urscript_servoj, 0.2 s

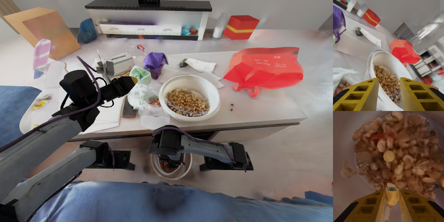R joints 82 168 52 32 -2 2, 30 -40 119, -2 10 -99, 99 -17 -3, 18. L joints -9 45 23 15 38 -41, 268 141 672, 68 -72 -10, -46 -53 71, 27. Camera -81 -5 980, 55 1 -84, 1 -100 -1
servoj([1.4333, 2.9319, 0.9038, 0.5510, -0.0297, 0.0263]) # right
rq_move(207) # right
servoj([-0.1496, 0.7925, 0.4020, 0.2692, 0.6596, -0.7235]) # left
rq_move(181) # left

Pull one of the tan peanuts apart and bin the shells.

servoj([1.4405, 3.0000, 0.9320, 0.5883, -0.0021, 0.0307]) # right
rq_move(211) # right
servoj([-0.1572, 0.7898, 0.4041, 0.2595, 0.6519, -0.7189]) # left
rq_move(180) # left
